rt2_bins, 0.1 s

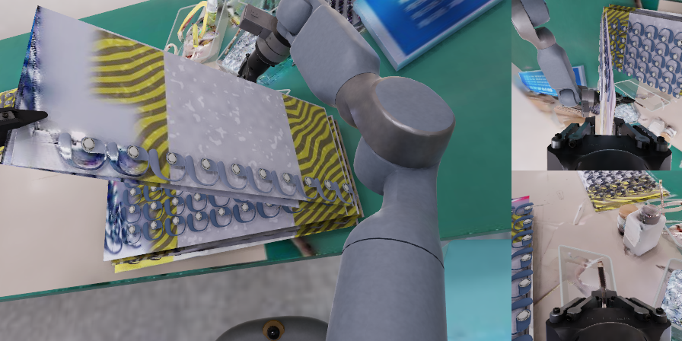R 681 -56 79, 9 67 -74, 97 -21 -7, 6. L 369 89 484, 52 -57 -64, -3 73 -68, 23. Camera 121 -213 763, 43 15 -89, -9 -97 -21

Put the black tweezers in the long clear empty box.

0 125 129 118 128 128 128 255 128 128 128 128 128 128 255
